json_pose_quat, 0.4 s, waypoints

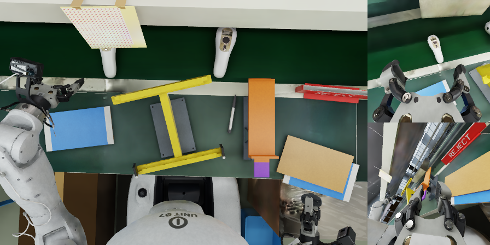R 85 -405 132, 100 1 9, 8 -60 -80, 30. L 459 350 214, 80 -21 -56, -25 -97 1, 120. Camera 298 -12 962, 3 1 -100, 0 -100 -1
{"right": {"position": [0.085, -0.405, 0.132], "rotation": [0.336, -0.605, 0.299, -0.658], "gripper": 0.030}, "left": {"position": [0.459, 0.350, 0.214], "rotation": [0.061, 0.877, -0.109, 0.463], "gripper": 0.120}}

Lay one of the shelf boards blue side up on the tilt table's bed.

{"right": {"position": [0.067, -0.400, 0.112], "rotation": [0.268, -0.414, 0.476, -0.728]}}
